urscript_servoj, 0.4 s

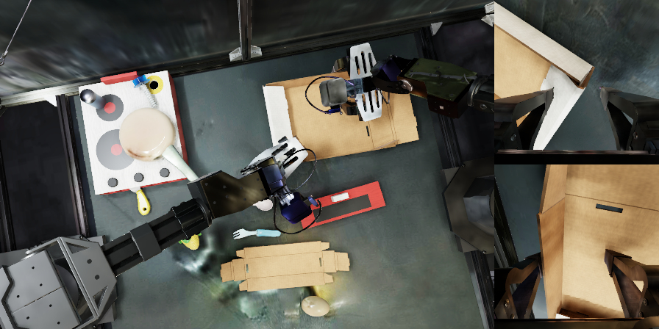R joints -50 13 30 5 25 -61, 320 -196 24, 25 27 -93, -96 -7 -28, 62. L joints 18 28 1 12 39 73, 188 -24 43, 22 -31 -93, -41 83 -37, 51. Camera 131 54 767, 7 -2 -100, -19 -98 0
servoj([-0.8677, 0.2260, 0.5313, 0.0862, 0.4286, -1.0571]) # right
rq_move(7) # right
servoj([0.3132, 0.4913, 0.0219, 0.2014, 0.6893, 1.2741]) # left
rq_move(51) # left

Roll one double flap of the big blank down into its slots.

servoj([-0.8496, 0.2700, 0.5496, 0.0819, 0.4382, -1.0498]) # right
rq_move(3) # right
servoj([0.3798, 0.4821, 0.0032, 0.0093, 0.6714, 1.7656]) # left
rq_move(120) # left
